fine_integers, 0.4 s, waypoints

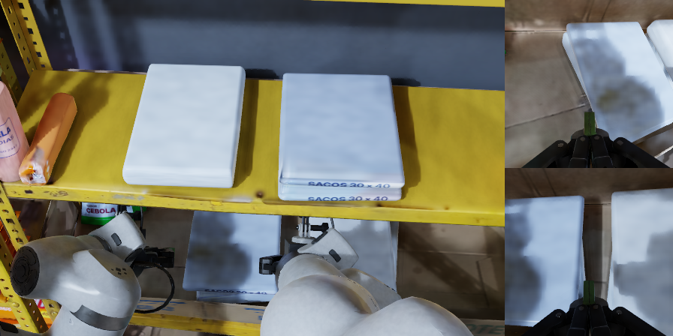R 549 -55 99, 68 8 -73, 2 -100 -9, 0. L 564 170 96, 55 -45 -70, -32 -89 32, 0. Camera -108 -5 1101, 66 2 -75, 1 -100 -2
54889,-5458,9914,-28459,188,-11085,0,56405,16976,9551,25513,-2859,8980,0

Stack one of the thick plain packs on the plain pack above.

60201,-5577,7465,-28301,34,-11418,41,61552,16097,6956,25464,-2799,9247,2
